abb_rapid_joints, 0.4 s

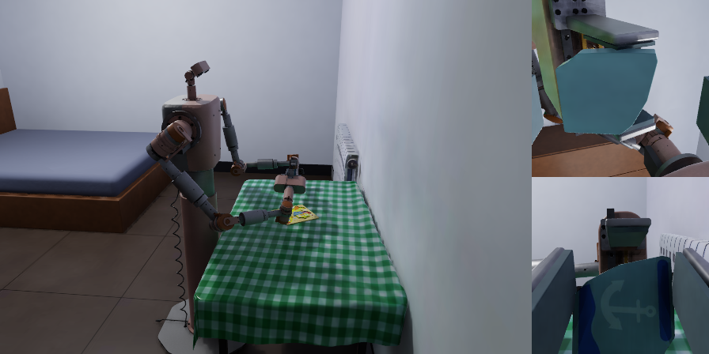R joints 130 -90 -135 -55 135 55 -102, 451 108 206, 3 98 21, 100 -3 -3, 38. L joints -101 -89 90 -82 -108 89 -3, 455 147 192, 0 -96 28, 0 28 96, 60. Camera 513 -1776 863, -10 93 -34, 99 10 0
T_ROB_R: MoveAbsJ [130.3,-89.6,-135.2,-55.2,135.1,54.9,-101.9], vmax, fine, tool0;
T_ROB_R: g_MoveTo 37.9;
T_ROB_L: MoveAbsJ [-100.9,-88.8,89.8,-82.4,-107.8,88.9,-3.4], vmax, fine, tool0;
T_ROB_L: g_MoveTo 60.2;

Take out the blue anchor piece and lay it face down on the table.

T_ROB_R: MoveAbsJ [130.8,-90.7,-134.7,-52.8,136.6,57.7,-104.4], vmax, fine, tool0;
T_ROB_R: g_MoveTo 32.5;
T_ROB_L: MoveAbsJ [-100.7,-88.2,91.3,-80.9,-111.0,88.1,-1.4], vmax, fine, tool0;
T_ROB_L: g_MoveTo 59.0;
